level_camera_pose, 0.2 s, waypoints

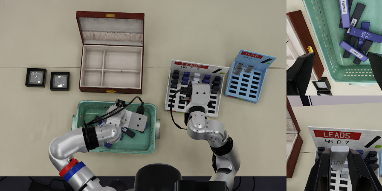R 160 1157 372, 1 39 92, 100 4 -3, 19. L -75 1223 282, 3 98 21, -27 21 -94, 69. Camera 1367, 0 96 28, 100 0 0
R540789343501539592600504497019 L481806320503598521473521406069

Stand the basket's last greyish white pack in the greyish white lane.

R543795341511543590599501488006 L481808318525597503481508402070
